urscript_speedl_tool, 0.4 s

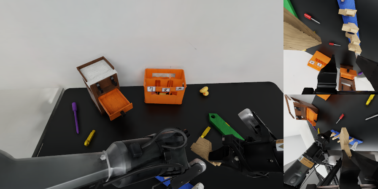R 166 393 125, -61 76 23, 70 65 -31, 13. L 50 454 185, 6 90 43, -89 25 -39, 63. Camera 628, -3 76 65, 100 4 0

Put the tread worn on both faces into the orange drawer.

speedl(in_tool([0.003, 0.004, 0.000, -0.03, 0.00, 0.04]), a=5) # right
rq_move(237) # right
speedl(in_tool([0.007, 0.001, -0.001, -0.03, 0.02, 0.03]), a=5) # left
rq_move(93) # left
